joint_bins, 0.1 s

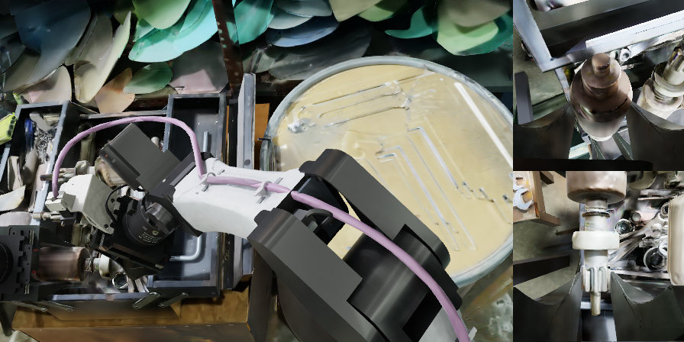R joints 53 137 97 -17 -33 -26, 261 263 -6, -16 69 -71, 98 4 -18, 26. L joints 48 107 53 -29 21 -42, 257 367 0, 35 -16 -92, 94 0 35, 49. Camera -1 7 697, 51 11 -86, 5 -99 -9

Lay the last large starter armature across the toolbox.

128 128 128 128 128 128 0 128 128 128 127 127 128 16
